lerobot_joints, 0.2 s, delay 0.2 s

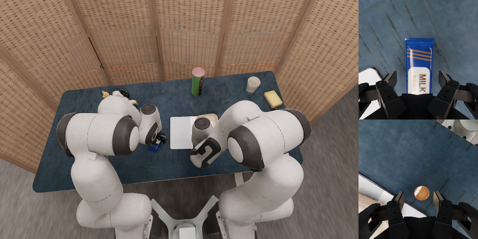R joints 0 8 20 -161 -19 167 141, 327 -100 36, -1 -3 -100, -54 84 -2, 50. L joints 0 15 -12 -150 8 164 141, 413 139 37, 0 -2 -100, 45 89 -2, 72. Camera -104 18 1143, 51 -1 -86, -4 -100 -1
{"right_j1.pos": 0.4, "right_j2.pos": 8.3, "right_j3.pos": 20.4, "right_j4.pos": -161.1, "right_j5.pos": -18.5, "right_j6.pos": 167.3, "right_j7.pos": 141.0, "right_grip.pos": 59, "left_j1.pos": -0.3, "left_j2.pos": 14.6, "left_j3.pos": -12.5, "left_j4.pos": -150.3, "left_j5.pos": 8.5, "left_j6.pos": 164.2, "left_j7.pos": 141.3, "left_grip.pos": 84}

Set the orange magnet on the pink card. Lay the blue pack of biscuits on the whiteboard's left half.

{"right_j1.pos": 3.2, "right_j2.pos": 11.4, "right_j3.pos": 16.5, "right_j4.pos": -161.3, "right_j5.pos": -22.4, "right_j6.pos": 171.5, "right_j7.pos": 144.3, "right_grip.pos": 59, "left_j1.pos": -2.7, "left_j2.pos": 17.9, "left_j3.pos": -9.6, "left_j4.pos": -149.1, "left_j5.pos": 12.0, "left_j6.pos": 166.2, "left_j7.pos": 138.8, "left_grip.pos": 84}
